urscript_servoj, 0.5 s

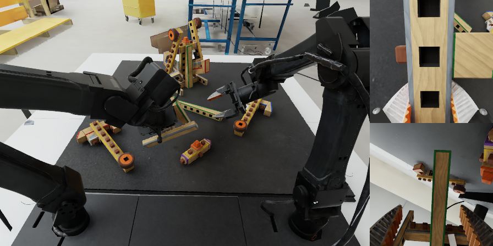R joints 12 107 67 -36 -59 76, 347 -92 157, 4 87 -48, -86 -22 -46, 63. L joints -57 65 41 -25 -29 -63, 228 66 193, 70 -24 -67, 8 -91 41, 31. Camera -218 11 557, 77 0 -64, 1 -100 1
servoj([0.2030, 1.8616, 1.1720, -0.6208, -1.0327, 1.3288]) # right
rq_move(77) # right
servoj([-1.0011, 1.1369, 0.7215, -0.4418, -0.4991, -1.0909]) # left
rq_move(167) # left

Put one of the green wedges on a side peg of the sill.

servoj([0.2043, 1.8630, 1.1702, -0.6437, -1.0220, 1.3288]) # right
servoj([-1.0064, 1.1411, 0.7159, -0.2713, -0.4418, -1.0139]) # left
rq_move(200) # left
